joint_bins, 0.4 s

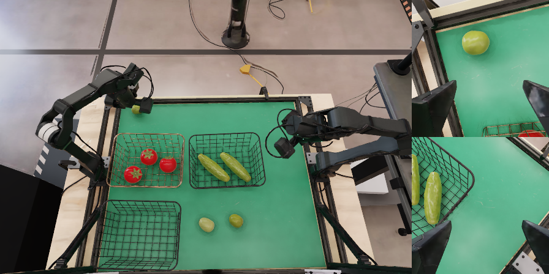R joints -4 59 67 -79 19 41, 69 -273 223, 35 30 -89, 66 -75 1, 79. L joints 57 90 70 -64 -7 -20, 259 319 123, 16 2 -99, -20 -98 -5, 75. Camera -309 12 1033, 43 0 -90, -2 -100 -1

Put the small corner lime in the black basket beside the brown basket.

128 128 128 128 128 128 255 144 148 136 138 132 127 236
